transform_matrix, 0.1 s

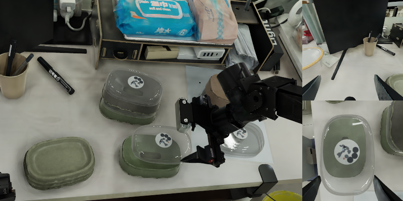R 314 -114 70, 9 51 -86, 99 -14 2, 82. L 244 328 142, 98 13 -13, 12 -99 -4, 88. Camera -105 192 772, 59 -27 -76, -17 -96 21
right matrix: 0.109 0.990 0.089 0.314 0.849 -0.139 0.509 -0.114 0.516 0.020 -0.856 0.070; gripper: 0.082
left matrix: 0.131 0.121 0.984 0.244 -0.024 -0.992 0.125 0.328 0.991 -0.040 -0.126 0.142; gripper: 0.088

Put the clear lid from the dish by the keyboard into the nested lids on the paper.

right matrix: 0.115 0.990 0.082 0.316 0.845 -0.141 0.516 -0.147 0.522 0.009 -0.853 0.075; gripper: 0.074
left matrix: 0.130 0.120 0.984 0.244 -0.024 -0.992 0.124 0.328 0.991 -0.040 -0.126 0.143
